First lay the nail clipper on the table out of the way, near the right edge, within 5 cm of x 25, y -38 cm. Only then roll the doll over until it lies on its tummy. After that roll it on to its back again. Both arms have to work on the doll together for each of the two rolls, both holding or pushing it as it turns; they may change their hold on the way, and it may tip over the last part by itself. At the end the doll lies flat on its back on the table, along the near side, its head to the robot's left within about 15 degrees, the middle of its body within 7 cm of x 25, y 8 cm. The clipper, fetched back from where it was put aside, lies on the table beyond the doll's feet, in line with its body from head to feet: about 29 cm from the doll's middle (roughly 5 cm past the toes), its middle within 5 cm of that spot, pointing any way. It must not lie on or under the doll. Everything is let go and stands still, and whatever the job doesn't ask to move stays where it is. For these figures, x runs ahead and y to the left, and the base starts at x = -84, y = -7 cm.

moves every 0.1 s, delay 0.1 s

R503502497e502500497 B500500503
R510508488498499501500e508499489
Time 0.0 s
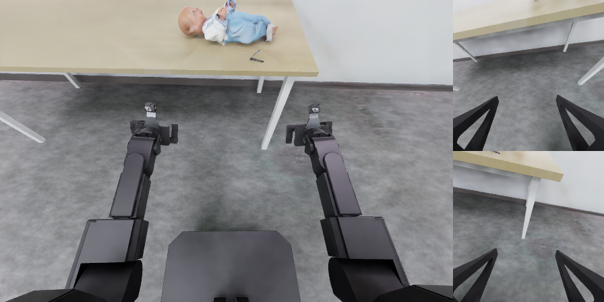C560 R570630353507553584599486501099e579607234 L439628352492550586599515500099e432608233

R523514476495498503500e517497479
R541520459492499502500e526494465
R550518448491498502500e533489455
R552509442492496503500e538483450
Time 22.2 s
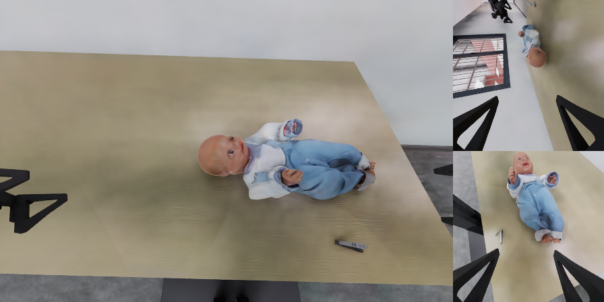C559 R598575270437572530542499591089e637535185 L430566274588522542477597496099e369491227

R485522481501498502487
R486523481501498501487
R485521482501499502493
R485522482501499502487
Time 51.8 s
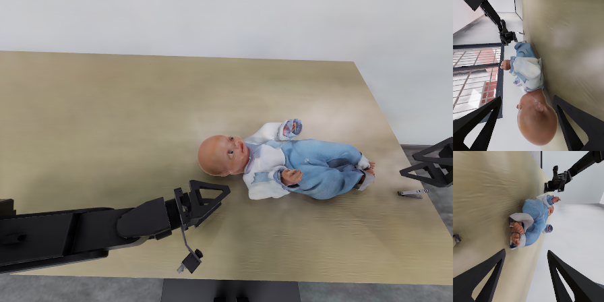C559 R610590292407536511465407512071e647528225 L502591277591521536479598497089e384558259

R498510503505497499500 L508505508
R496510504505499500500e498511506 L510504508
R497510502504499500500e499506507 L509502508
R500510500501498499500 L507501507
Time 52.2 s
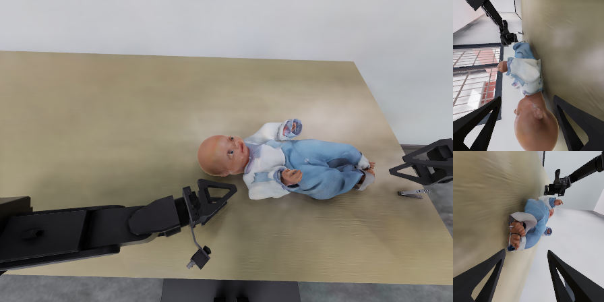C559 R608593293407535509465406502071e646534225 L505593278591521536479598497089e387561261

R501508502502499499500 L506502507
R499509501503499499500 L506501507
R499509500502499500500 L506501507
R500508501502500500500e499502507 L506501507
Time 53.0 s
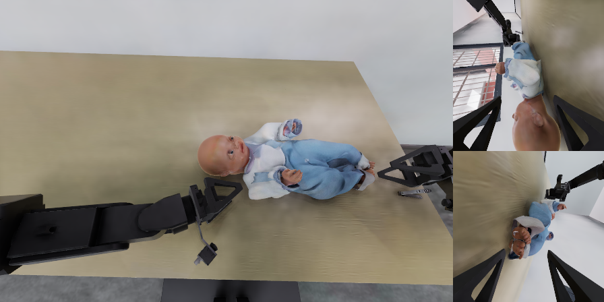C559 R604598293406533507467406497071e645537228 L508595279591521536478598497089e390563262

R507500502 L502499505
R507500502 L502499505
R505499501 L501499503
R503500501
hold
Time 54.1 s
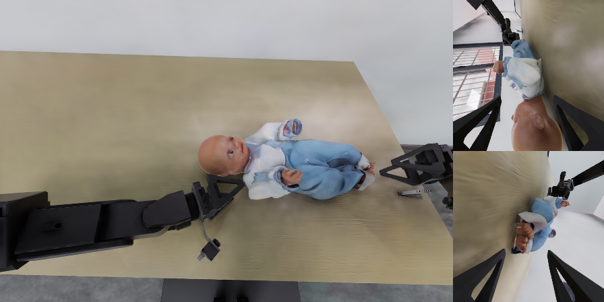C559 R606598295407536510463407497071e646537228 L510595282591522537478598497089e392564264

R477505498499497502500 L513502508
R480504499 L510506506
R480504499 L512505506
R484503498e499501506 L508503504
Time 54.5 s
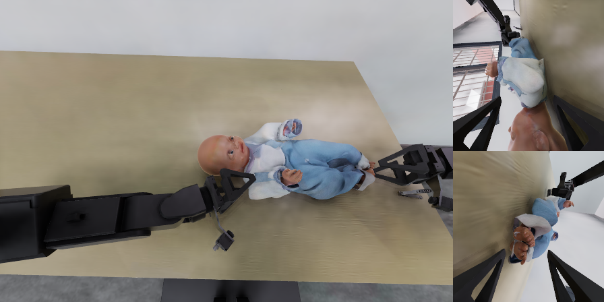C559 R600601295407536510463407498071e645539229 L516596285590521537478598497089e397568267

R486502498e500499506 L505503504
R488502497 L505504504
R489500498 L507502503
R489501498 L507502503
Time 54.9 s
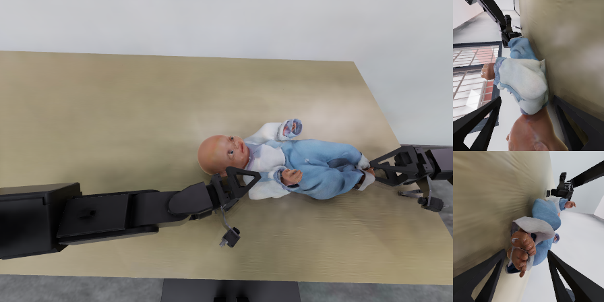C559 R596602296407535509464407498071e645539230 L519597286590521537478598497089e400570269

R488501498 L506502503
R489501498 L505503503
R490501498 L503502502
R492501498
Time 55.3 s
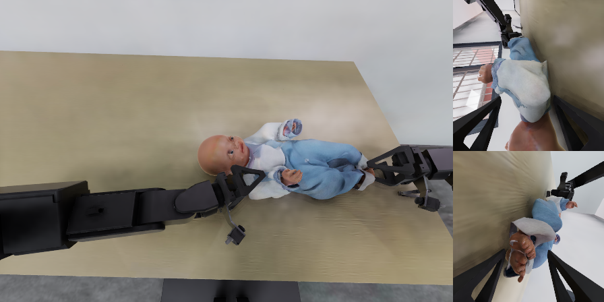C559 R595602296407536509464407498071e645539230 L522598287590521537478598497089e402571270

R493500498
R494500498
R494500498
R495500498
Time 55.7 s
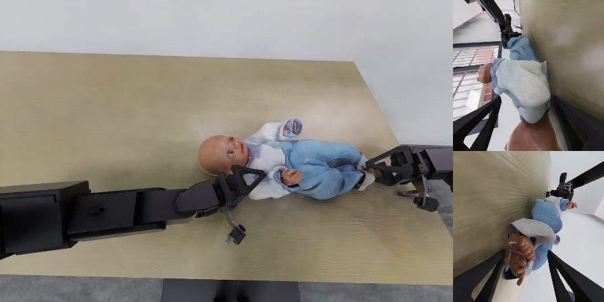C559 R594602296407536509464407498071e645540230 L522598287590521537478598497089e402572270

R496500499
R498500499
hold
hold
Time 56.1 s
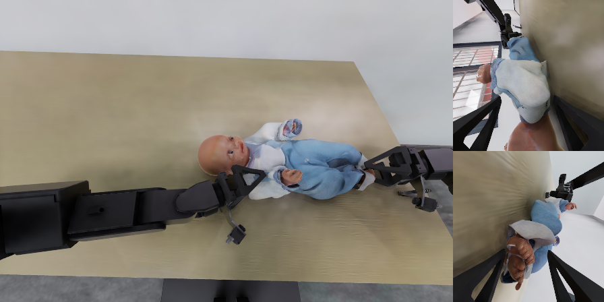C559 R593602295407535508464407497071e644540230 L522598287590521537478598497089e402572270

hold
R500501500500500500460 L499500500500500500460
R500501500500500500460 L499501500500500500460
R500499501501500501460 L500500500500500500470
R496497499501499501460 L501497498500500499487
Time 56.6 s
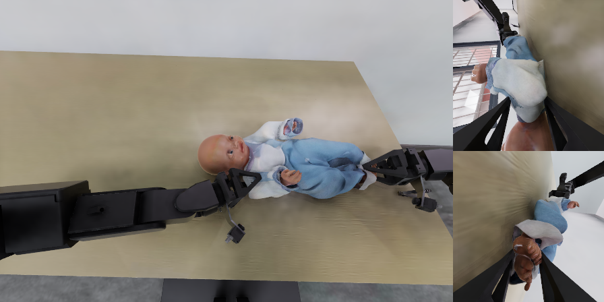C559 R594603296407536509463407499039e644540230 L521599288590523538477597497056e402571270

R496497499501499501462 L501496498500501499490
R496497499501499501463 L501496498500501499490
R496498499501498501463 L501497498500500499490
R496498498 L501497498
R496498499 L501497498
R496498499 L501497498
R496498499 L501497498
R496498499 L501497498
R496498499 L501497498
R495498499 L501497498
R496498499 L501497498
R495497499 L501496498
R496498499 L501497498
R495498499 L501496498
R496498499 L501496498
R495497499 L501497497
R496494497495500501490 L502492497494501498490
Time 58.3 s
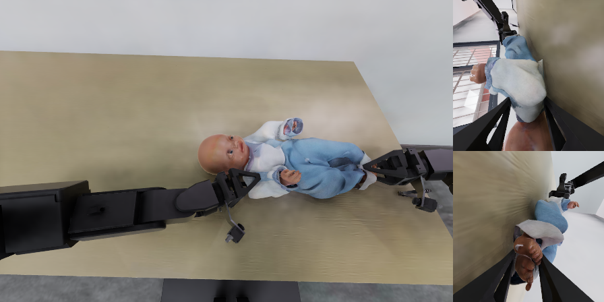C559 R594604296407536509463407499038e645540230 L521600288590523538476597497055e402571270

R496490495489500502490 L502487496488501498490
R495486492486499502490 L501482494487502499490
R494484492486499503490 L500480493486501498490
R491482492486499504490 L498481493485501498490
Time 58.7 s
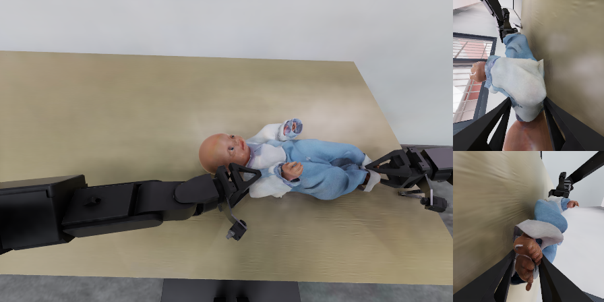C559 R594602293407536505465408517038e645536230 L521596288589530534477595478054e402569272

R490482492485499505490 L497480493484501498490
R487481491485498505490 L495480493485501498490
R485480491485498505490 L494480493485500498490
R483478491484497505490 L492480493484500498490
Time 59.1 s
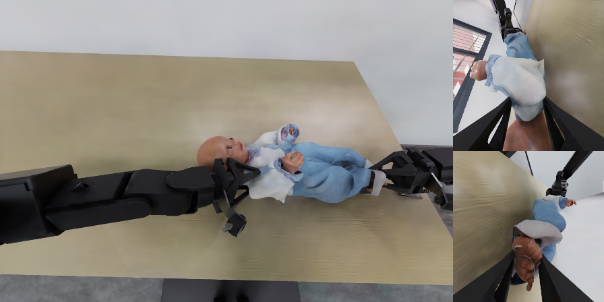C559 R593599289405532498470414542037e646532231 L520591286589537525478586453053e399566273

R481478491485497505490 L490480493485500498490
R479477491485497504490 L488480493485500498490
R478477490484497503490 L487480492484500498490
R477476491484497502490 L486481492484501498490
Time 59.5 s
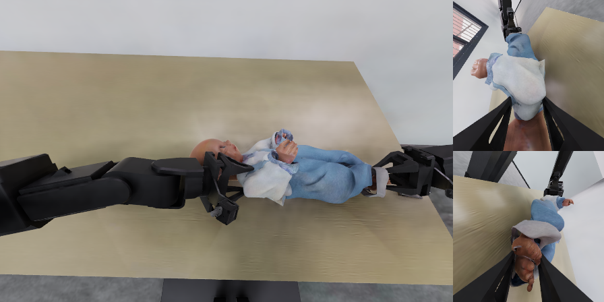C559 R588593286404528490472427563037e647528232 L515585284590541517480571432051e395560273

R475477491484496502490 L484482491483501498490
R474478491484496502490 L483483491483500498490
R474480491484497502490 L483484492484500498504
R473481492483497502490 L483486493483500498500
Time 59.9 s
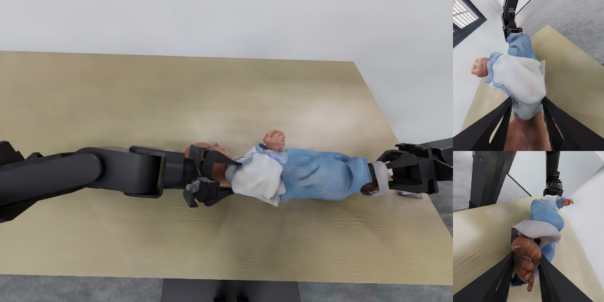C559 R582586283405525483471446579037e647526233 L508578282590543507483550415051e388551271

R473481493482497502490 L483487494483501497500
R472482495483497502490 L482488495484500497500
R472483495483497502490 L482490496483500498500
R472484494483497502490 L482491495483500498500
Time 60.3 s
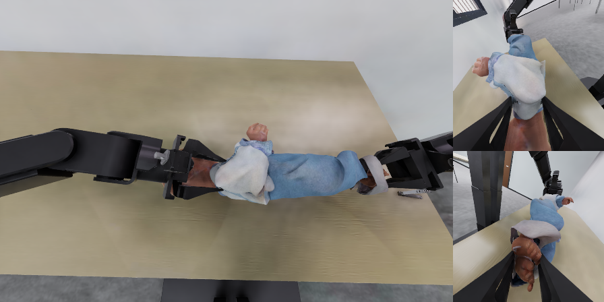C559 R574580281405521476470471591036e647528236 L500573281591540497486526405050e382542268

R472485494483497502490 L482493495483500497500
R473486493482497502490 L483495493482500497500
R474488493483498502490 L484496493482500497500
R475490495483498502490 L485498494482500496500
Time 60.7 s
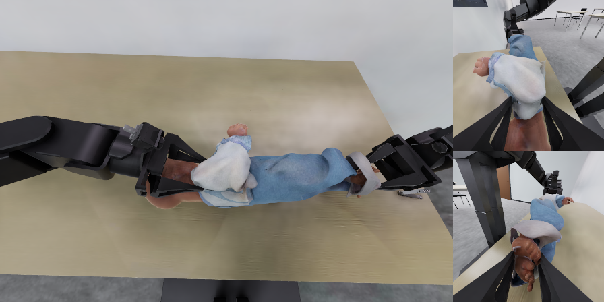C559 R565575278406516470469497595036e645532240 L492570280592536488487501401050e377535263

R476492496482498502490 L486500494482500495500
R476494497482499501490 L486503494482500495500
R477496495482499500490e494494527 L487505492481500496500
R479498495482499499490 L488508491481501496500
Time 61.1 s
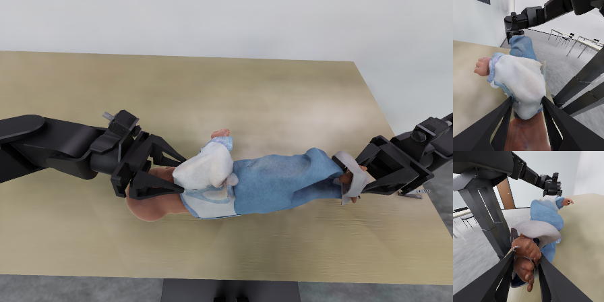C559 R558572276406509467469521593036e644533246 L484570279594528481487477404050e375531259

R480498494482498497490 L490510490481501495500
R481500494481499497490 L491512490480501495500
R481502494481499497490 L492513488479501494500
R483503495482499497490 L494514488480502494500
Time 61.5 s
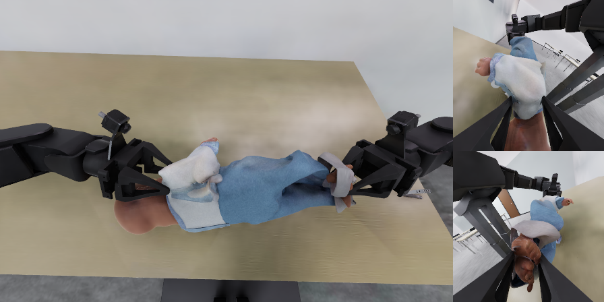C559 R552571275406504466472546584036e642529255 L478573279596516476486454412050e374531259

R485504496482499497490 L496516489480503495500
R489505497482499497490 L500517491479504495500
R492506498482500497490 L503517492479504495500
R494507501483500497490 L506516493481504495500
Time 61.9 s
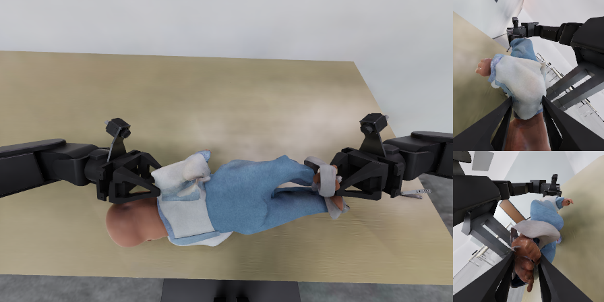C559 R547571274406499467475568569036e639528262 L474577278596504473483433428049e376534262

R495509502484500497490 L507516494482504496500
R497511507486500497490 L508515498484505497500
R497513511488500497490 L508515501486505498500
R497514513489499497490e490509514 L508516502488505498500
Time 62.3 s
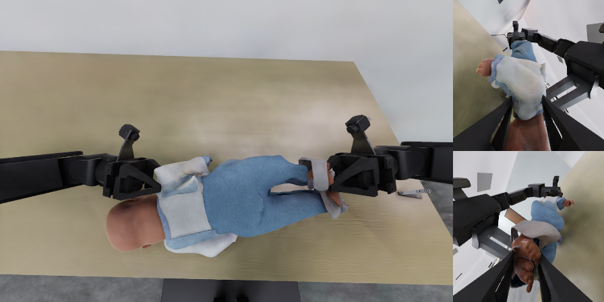C559 R546572276405493470477582552036e636527267 L473581281596492473478419446049e381538268

R497516513489499497490e490511513 L508517501488505498500
R499517509494500498524 L508515501492505500540
R499518506498500498524 L508515499497505501540
R499520508499499498521 L503515506498502502532
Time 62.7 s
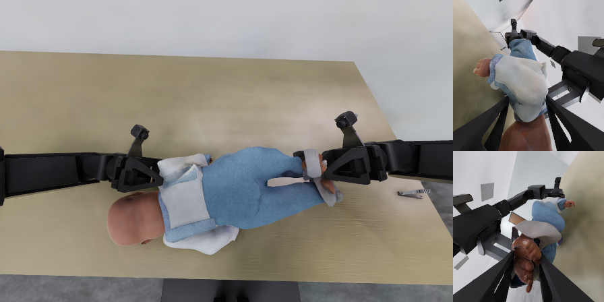C559 R545574281405490471478588543046e633529271 L474586284595488471475413457072e386541275

R502518510499500500505 L500509511499501500512
R503513510 L500506510
R504512508 L499506511
R504510507 L498505511
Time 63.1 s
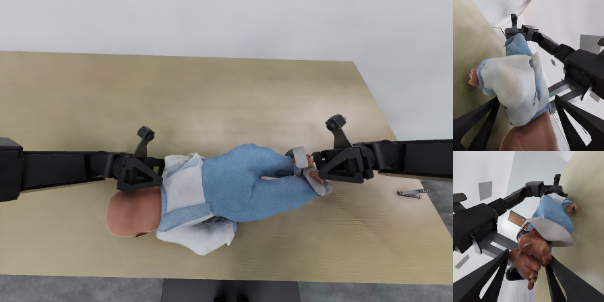C559 R545579284405491470478588542059e631532275 L473589286594488469476412458094e389543279

R505510507 L498505510
R505510507 L498506509
R505509507 L498506507
R506509506 L497507504499500502500
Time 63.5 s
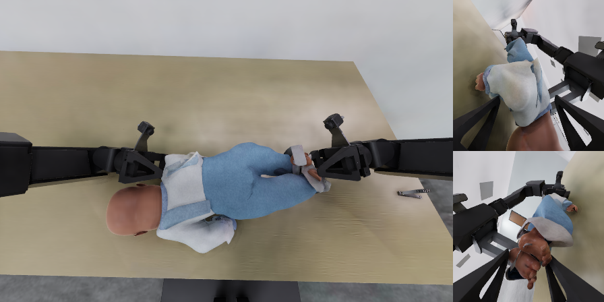C559 R545580285405490469477588542059e629533276 L473590290595487470475413458094e392543281

R508508506500502500526 L495505502
R511507505500502499526 L492503501
R509509505500502498514 L493503501
R508508504 L495505501
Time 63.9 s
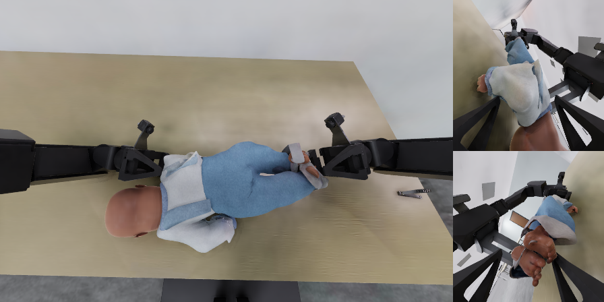C559 R545580286406488469475587542083e629533277 L472590291594487470475413458094e392542283

R507508504 L496504500
R507507504 L496504499
R507507504 L497504499
R505506502 L497504499
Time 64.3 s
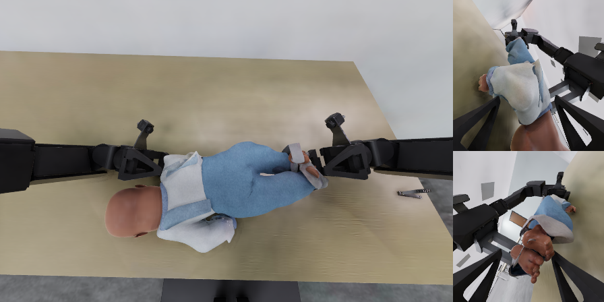C559 R546580287405489470476587542084e629534277 L472590292595488470475413458094e393542283

R503504500 L497503499
R502502500 L497502499
L498501500
L499501500
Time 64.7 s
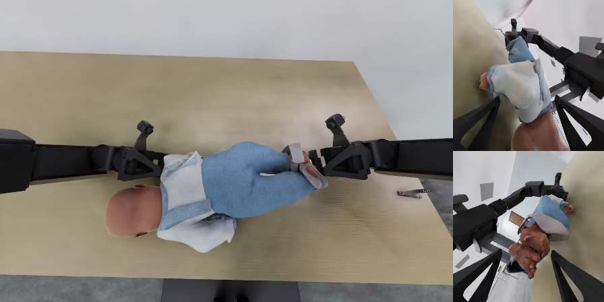C559 R547581287405489470477588542084e629534277 L471591291595488470476412458094e393542283

hold
hold
hold
R498500501500500500488 L502500500500500500496
R495500502500500500488 L504499500
